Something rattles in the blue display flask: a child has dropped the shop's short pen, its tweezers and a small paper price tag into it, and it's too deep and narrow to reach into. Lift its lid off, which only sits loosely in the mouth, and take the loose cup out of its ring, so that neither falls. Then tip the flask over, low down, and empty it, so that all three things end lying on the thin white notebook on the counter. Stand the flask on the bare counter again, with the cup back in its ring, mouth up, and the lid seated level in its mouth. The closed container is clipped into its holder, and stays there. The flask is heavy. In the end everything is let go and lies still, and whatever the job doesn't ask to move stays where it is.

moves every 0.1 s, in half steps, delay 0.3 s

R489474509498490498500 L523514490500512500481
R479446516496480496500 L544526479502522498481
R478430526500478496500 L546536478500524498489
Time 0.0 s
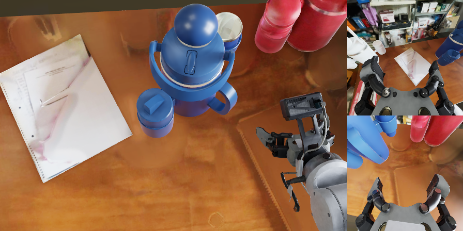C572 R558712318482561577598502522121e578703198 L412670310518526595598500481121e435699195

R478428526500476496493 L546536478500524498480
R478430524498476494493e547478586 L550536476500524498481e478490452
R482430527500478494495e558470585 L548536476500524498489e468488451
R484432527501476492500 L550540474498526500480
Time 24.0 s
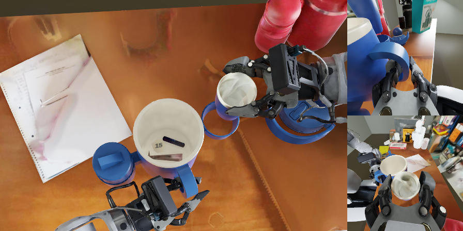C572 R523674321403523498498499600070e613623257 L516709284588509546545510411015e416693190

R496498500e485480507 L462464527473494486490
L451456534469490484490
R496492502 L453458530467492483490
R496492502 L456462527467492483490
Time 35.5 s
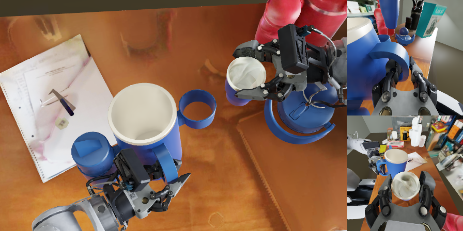C572 R526674327403524500500500600070e594609266 L508704291586511550552487415015e422695186

L523518484508504501490
L517524491512502501490
R481508486500500494490 L515524491508502501490
R466514473499498488490 L510512495
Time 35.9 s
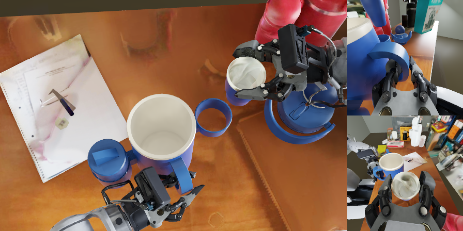C572 R526674327403524500500500600070e593609266 L513710287587510549549501413015e423695186

R472508476499496492490 L506504498
R477506482500496494490 L506502496
R479512482501498492490e476480500 L506502496
R477510480501498492490e474480500 L506502496
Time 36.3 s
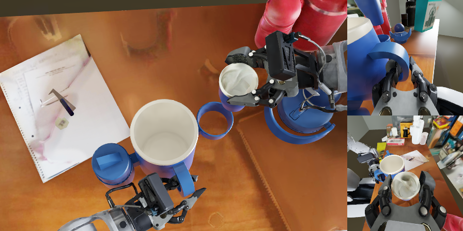C572 R523676325404528499500500600070e592606266 L515714286587509549549504413015e423696186

R481508482498498494490 L506502496
R487508487 L504500496
R491510489500498498490 L502500496
R493510489
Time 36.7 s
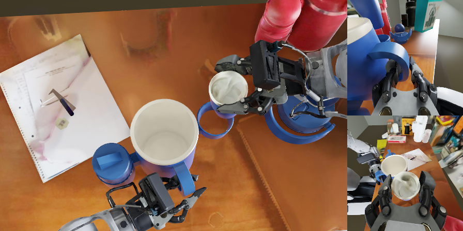C572 R518677321405532498498500600070e588603266 L515714286587509549549505413015e423696186

R493510489
R493510489500500498490
R493510491
R496504496 L502500498500500500522
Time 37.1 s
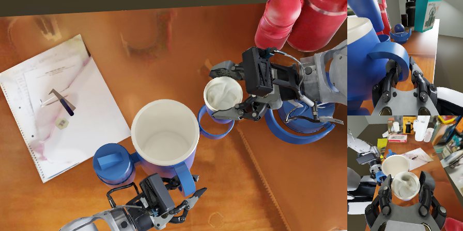C572 R516679319406533497497500600070e587602266 L515714286587508549549505413015e424696186

L500500498500500500522
Re490498501 L500502500500500500517
Re490498501 L498508500
L498508500
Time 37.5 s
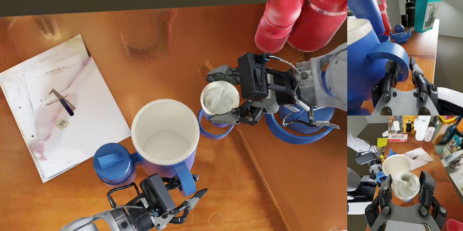C572 R515680318406534497497500600070e586601266 L515714286587508549549505413026e424696186

L498506500
L498504500
hold
hold
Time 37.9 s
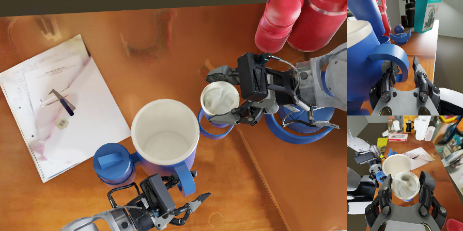C572 R515680317406534497497500600070e585601266 L516714286587508549549505413036e424696186

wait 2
R500520500 L479498488
R502538502 L456496476
R502550500 L444494470
R500548500 L444494470
R498542500 L446488468
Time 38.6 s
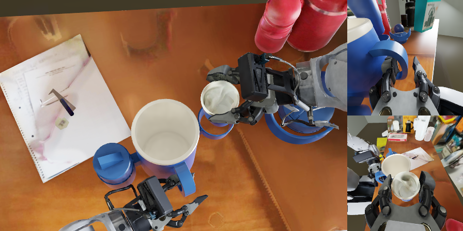C572 R515682318406534498497499600070e585602266 L513714284587508549549505413036e422695185

R498540498 L446480468498500498500
R496536498 L447470466496500496500
R496532496 L450468470
R498522498 L466476479498500498500
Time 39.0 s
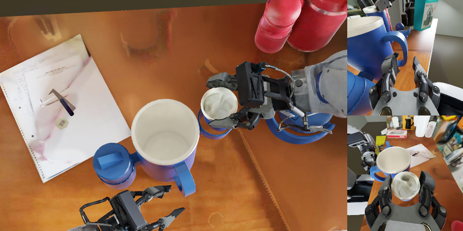C572 R516691319406534498498500600070e584609269 L502712278587508549549505413036e413689178

R498520498 L473480482
R498518498 L475480482498500498500
R500522494498500502490e510522503 L477480484
R503524492e510522503 L481484486
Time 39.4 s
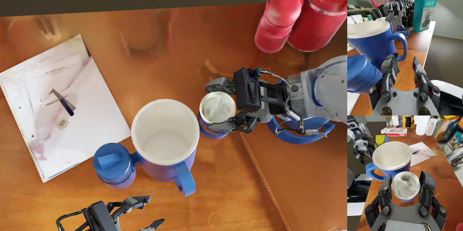C572 R515695319406534498498500600070e584613271 L493707273587508549549502413036e407683172

R504516496 L485486489498500498500
R502508500 L489488493
R502510500500500506490 L494492496
R504514500499500510490
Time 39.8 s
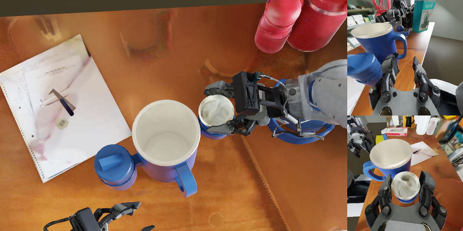C572 R515698318406533497497500600070e584615271 L489705270587508549549501413036e404680169

R506518498499500512490 Le489494507
R506518498499500512490 Le489494507
R504514500498500506490 L502496500
R502508500 L502496502
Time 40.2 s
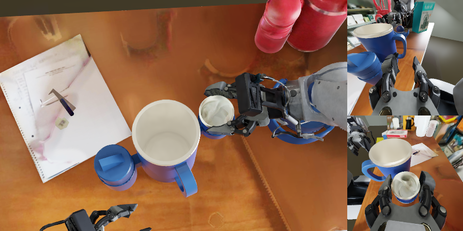C572 R515700318404529497497500600070e585619272 L487704269587508549550500413036e402678168

R502504498
R502504496
R500504498
R500504498
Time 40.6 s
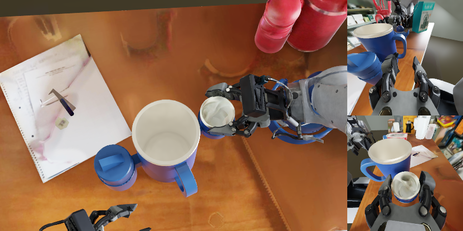C572 R516702319403525497497500600070e586623272 L487703269587507549549500413036e401678168

R502504498
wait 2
R500502498500500500527
R500502498500500500527
R500500500500500500522
R500498502500500500505
hold
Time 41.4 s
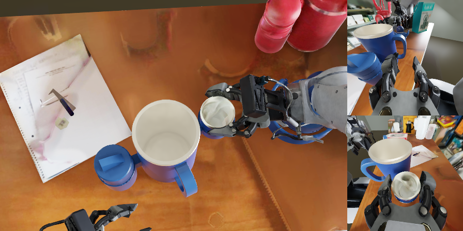C572 R516702318403525497497500600082e586624272 L487703269587507549549500413036e401678169

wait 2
R528488502
R558480503
R574478508
R571480510e558500478
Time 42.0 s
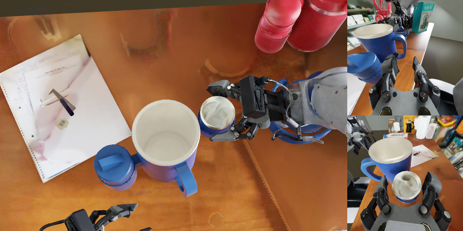C572 R517702318403525496496501600095e587624272 L487703269587507549549500413036e401678169

R567488515498514494500e562486473
R564490525495528490500
R559498521493530485505
R557502520491530483505
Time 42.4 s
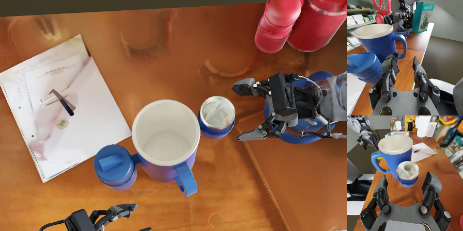C572 R530699318404527497497502600095e594621269 L487703269587507549549500413036e401678169

R557502520491530483506
R559502521491530483500
R559504521491530483500
R557504518491528481500e518466473
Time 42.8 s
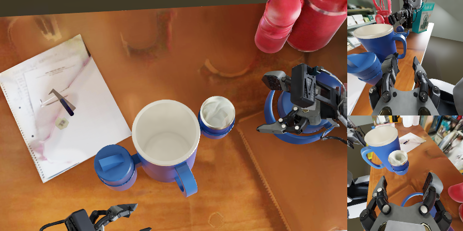C572 R542700323409538516520506598100e601614264 L487703269587507549549500413036e401678169

R555504518491528481505e518468473
R554500522493530483505
R557504520491530483506
R555506518491528483500
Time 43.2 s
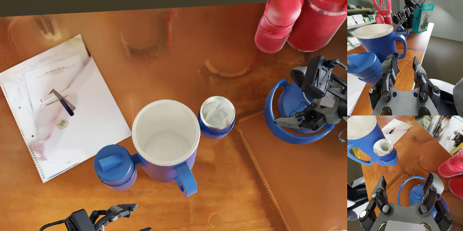C572 R554702327420552531541508591103e604607260 L487703269587507549549500413036e401678169

R553504518491528481500
R553504518491528481500
R549504518493526483500e497480490
R541504515493522485500e501488492
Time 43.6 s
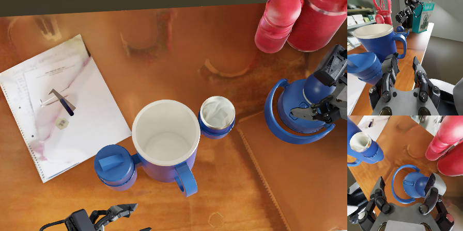C572 R567704332436563544562508578109e604601256 L487703269587507549549500413036e401678169

R529500512495518490500
R513498509498508496500
R510500505498506496500
R518502505496510494500
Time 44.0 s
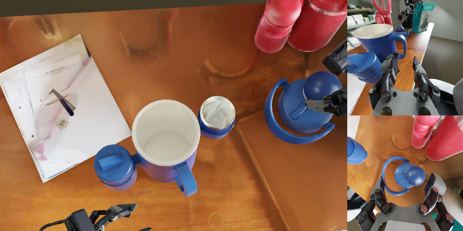C572 R577706335453573551576503565109e602597255 L487703269587507549549500413036e401678169

R516500505496508494500
R511500507498506496500
R511500507498506496500
R514500505498506496500
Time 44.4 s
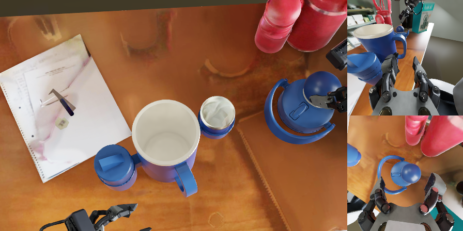C572 R580706336460575552580502560109e602596255 L487703269587507549549500413036e401678169

R512500505498506494500
R510500505498506496500
R502498504
hold
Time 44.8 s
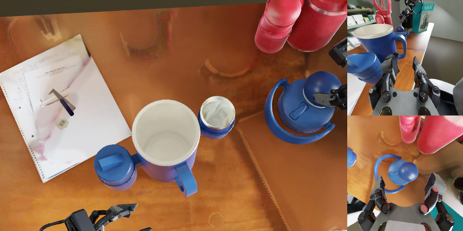C572 R583707337464577553583500556109e601596255 L487703269587507549549500413036e401678169

hold
hold
hold
R495528508
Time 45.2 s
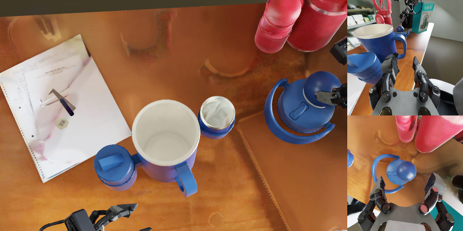C572 R584707338466578553584500554109e600595255 L487703269587507549549500413036e401678169

R491556515
R491558509
R492558505
R493562510
R494564502e509552519
R498558498e511546513
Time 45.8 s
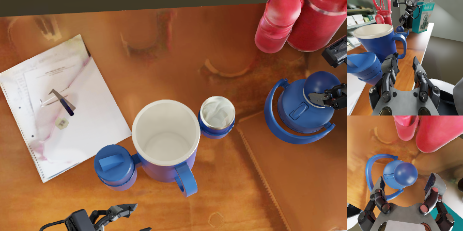C572 R583715340466578553584499554109e599602260 L487703269587507549549500413036e401678169

R500534496
R500512498
R500500502502500500460
R500500500502500500460
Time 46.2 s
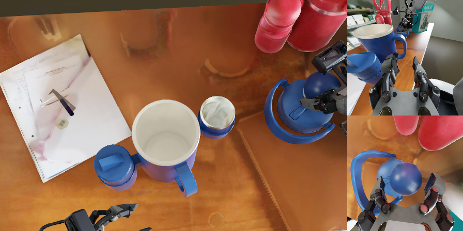C572 R582726341466578553584499554109e600610264 L487703269587507549549500413036e401678169

R500502498500500500460
R500502498500500500460
R500502498500500500460
R500502498500500500460
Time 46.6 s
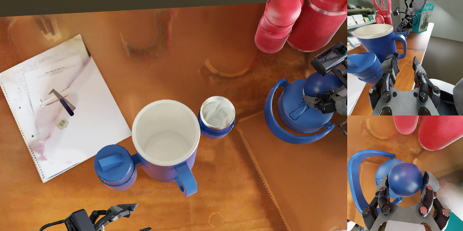C572 R582726342467578553584499554085e600611264 L487703269587507549549500413036e401678169

R500490498
R500478498
R500466502
R501456508
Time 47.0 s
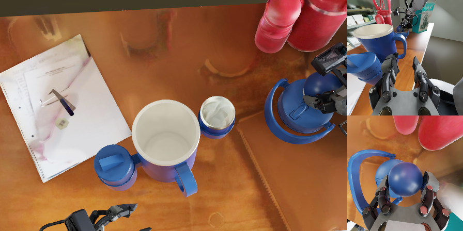C572 R582726341467578553584499554085e600611264 L487703269587507549549500413036e401678169

R499444510
R499434510
R491414507e519450461
R484400505e520444451
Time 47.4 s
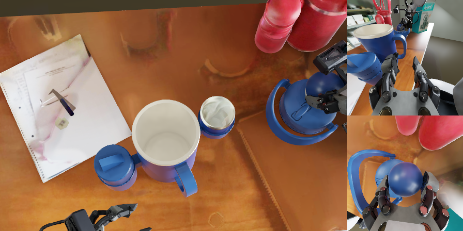C572 R582722340467579552584499555085e601606261 L487703269587507549549500413036e401678169

R475390506
R475386508
R478388504
R478388504
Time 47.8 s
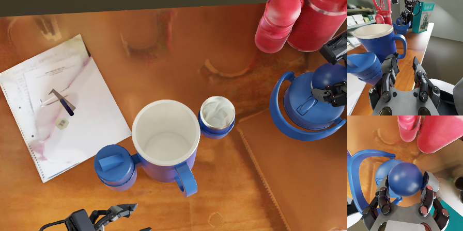C572 R581707339467579551584499555085e603597254 L487703269587507549549500413036e401678169

R472396502e506458450
R466404499e508466452
R450418494
R444428492
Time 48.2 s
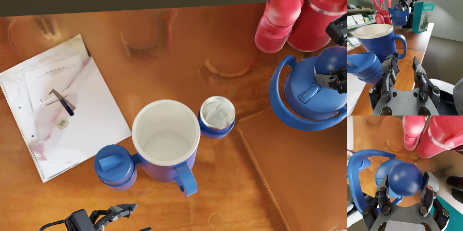C572 R577690338467579552584500554085e602587246 L487703269587507549549500413036e401678169

R437444485
R433454485
R451470490
R449480488e497494492
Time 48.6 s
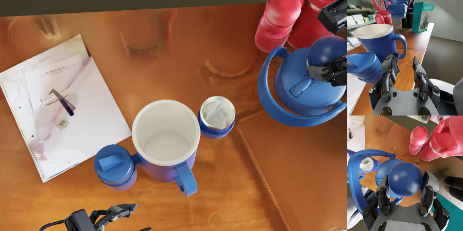C572 R567674335467579552584500554085e602580238 L487703269587507549549500413036e401678169

R439486483e494494496
R433486483
R439488483
R433488483
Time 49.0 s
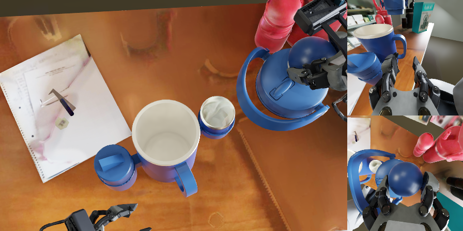C572 R557671332468579553584499554085e599577236 L487703269587507549549500413036e401678169

R433488483
R433490483e488496505
R431494479e487500509
R431494479
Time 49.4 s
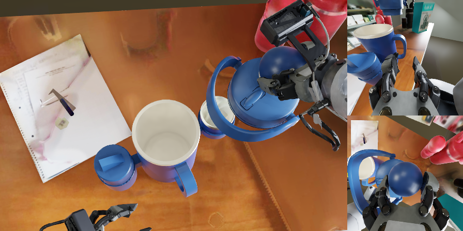C572 R544670327467578553584499554085e596575237 L487703269587507549549500413036e401678169

R433494481
R429494480
R433496479
R433496481e481502517
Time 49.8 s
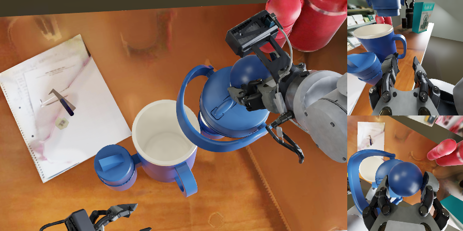C572 R532669323467578553584499554085e592575238 L487703269587507549549500413036e401678169

R433494481e480504519
R431494479
R443498484
R455500488
